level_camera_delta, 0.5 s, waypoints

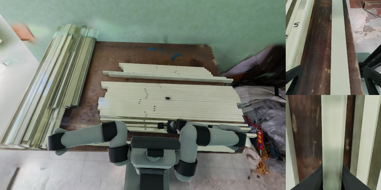R 200 1122 383, -16 99 1, 5 0 100, 18. L -95 1081 311, 82 57 -4, -6 2 -100, 90. Camera 1185, 0 85 53, 100 0 0

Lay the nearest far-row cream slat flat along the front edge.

R496507499498498500482 L494505494497500502500
